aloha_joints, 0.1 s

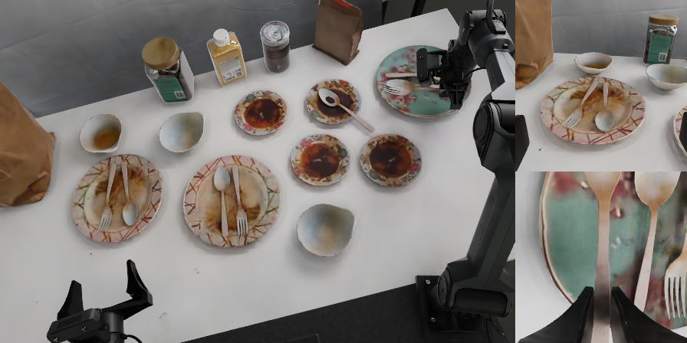R joints -6 128 -103 -3 64 -90, 438 -477 68, 10 -9 -99, 92 -37 13, 11. L joints 1 -2 0 4 16 -6, 182 312 178, 98 7 -19, 8 -100 4, 100. Camera -19 -13 838, 44 1 -90, -23 -97 -12
[0.025, -0.031, -0.005, 0.064, 0.274, -0.105, 1.00, -0.106, 2.233, -1.803, -0.053, 1.117, -1.566, 0.11]

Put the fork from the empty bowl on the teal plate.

[0.025, -0.031, -0.005, 0.064, 0.274, -0.105, 1.00, -0.161, 2.414, -2.024, 0.006, 1.171, -1.663, 0.00]
